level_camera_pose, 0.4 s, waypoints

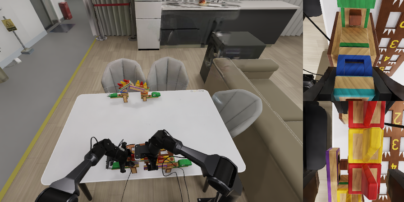R -12 755 282, -21 98 -3, -10 1 99, 79. L -105 780 285, 52 85 4, -9 1 100, 31. Camera 907, 0 72 69, 100 0 0
R497689321479598497490501599079 L474695321552585504491501600031

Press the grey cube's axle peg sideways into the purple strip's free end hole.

R497689321478598497489501599080 L473696321551586506489500599000
